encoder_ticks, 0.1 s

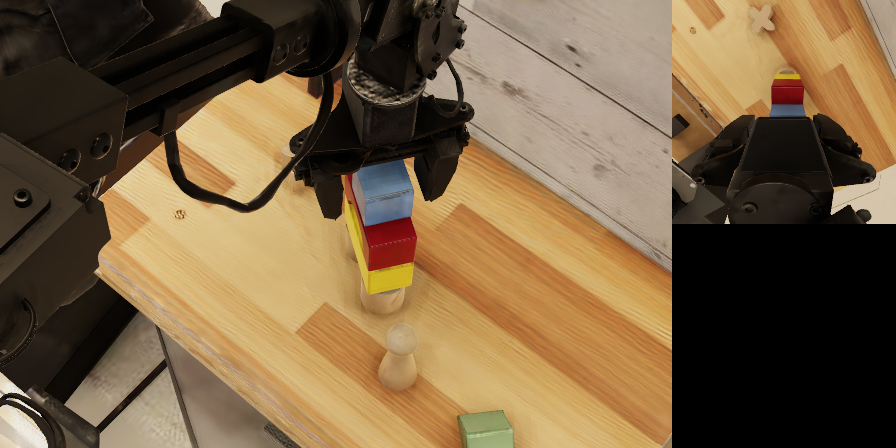R joints 5 4 22 2 64 -51, 293 14 113, -3 0 -100, 80 -60 -2, 50. Camera 15 -179 637, 40 32 -86, 63 -78 0
2104,2099,2295,2072,2779,1470,50

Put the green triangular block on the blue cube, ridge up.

2074,2048,2260,2073,2849,1443,50
